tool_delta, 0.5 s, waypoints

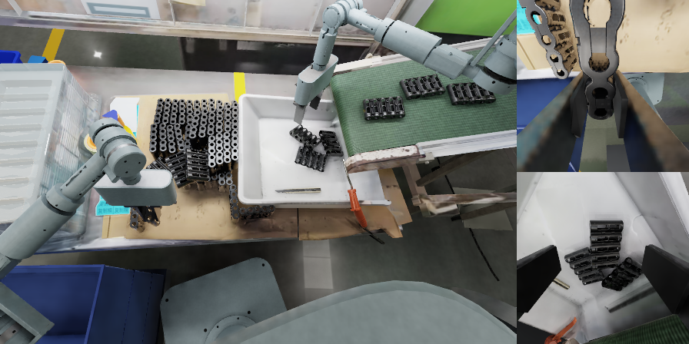R 249 649 534, 9 99 -12, 65 3 76, 88. L -198 674 170, 2 98 -19, 100 -1 3, 22. Base. Head -21 67. Camera 792, 12 90 42, 99 -13 0

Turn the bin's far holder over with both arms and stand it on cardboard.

R493504539500499500501 L502497541502498500487 B500500500 E500500
